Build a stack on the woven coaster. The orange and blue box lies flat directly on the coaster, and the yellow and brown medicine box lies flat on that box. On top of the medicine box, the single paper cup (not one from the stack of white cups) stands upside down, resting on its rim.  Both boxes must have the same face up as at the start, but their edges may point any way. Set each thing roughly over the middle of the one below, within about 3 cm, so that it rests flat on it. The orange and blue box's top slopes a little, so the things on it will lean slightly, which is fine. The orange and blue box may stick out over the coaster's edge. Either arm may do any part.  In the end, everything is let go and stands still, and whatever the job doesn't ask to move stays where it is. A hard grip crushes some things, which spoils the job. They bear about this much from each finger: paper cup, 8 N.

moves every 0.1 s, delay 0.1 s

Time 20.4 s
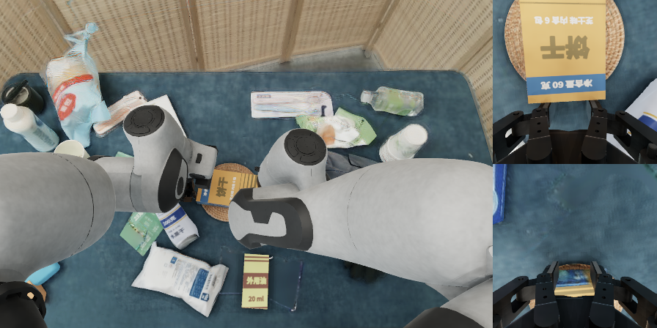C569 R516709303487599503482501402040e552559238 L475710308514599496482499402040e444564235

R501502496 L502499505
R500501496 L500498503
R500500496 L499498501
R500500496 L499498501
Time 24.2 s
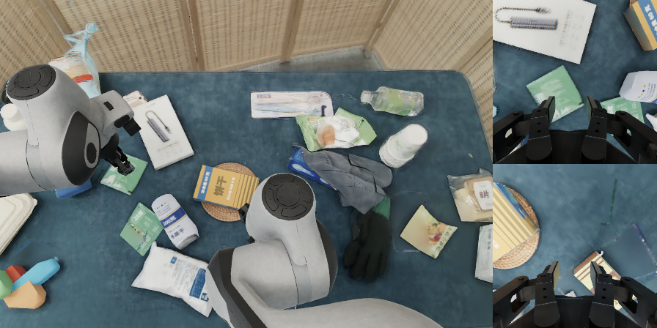C569 R514695273496600497571501430040e549550200 L434688316507600502569497427040e434556221

R506498475502474501500 L448501495498475502500
R505499475502474501500 L448501496498475502500
R505499475502474501500 L448501497498476502500
R505499475502474501500 L449502498497476502500
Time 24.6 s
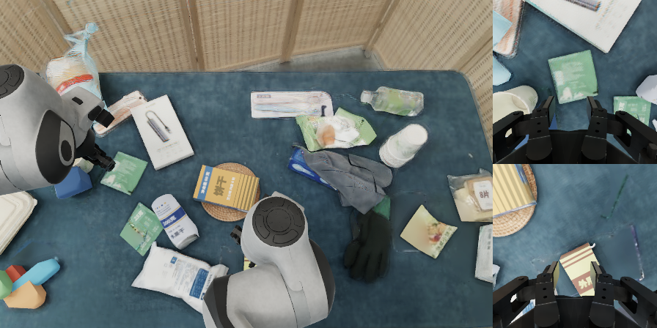C569 R513696265498600497588500452040e550550195 L421688316505600503586497448040e432556221

R505499477502476501500 L451504498497478502500
R506497483502482501500 L460506497497483502500
R507497487501485502500e496506466 L464508496496486502500
R507497490501486502500 L468508496496488501500
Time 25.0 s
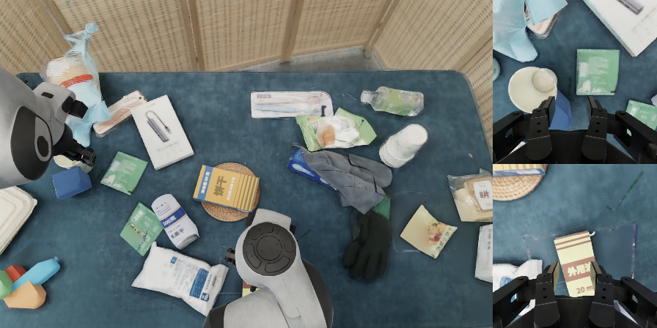C569 R512697257500600498596500473040e551550190 L411687317502600504595499469040e430556221

R508497492501487501500 L470508496496489501500
R511496494501489500500 L472507496496491501500
R511496496501492500500 L474507495496492501500
R511495498501493500500 L475507494497493501500
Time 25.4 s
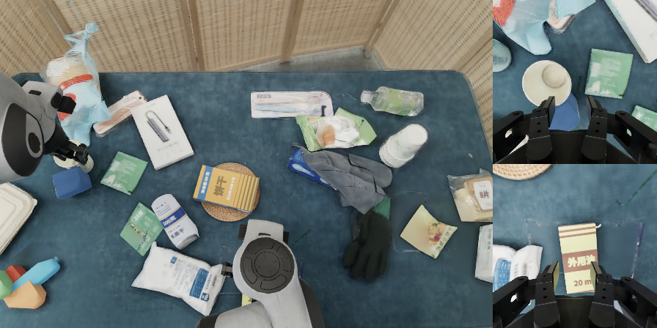C569 R511698253499600499599500486040e547552182 L406687317501600503598499480040e430557222

R511496498501493500500 L475507494497494501500
R510496498500493500500 L475507494497494501500
R509497498500494500500e489513470 L476507494497494501500
R509496500499496501500 L479507494497496501500
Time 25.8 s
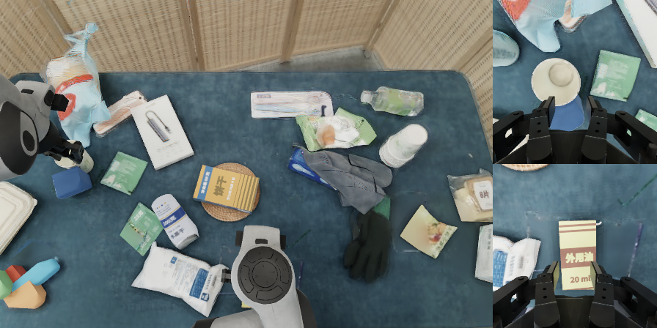C569 R511698251501600501600499492040e543555175 L403687318501600503599500486040e429557223

R508497501499497502500 L482507493497498500500
R508497503 L485507493497499500500
R508497503 L485507492497500500500
R507497503 L486507492497500500500
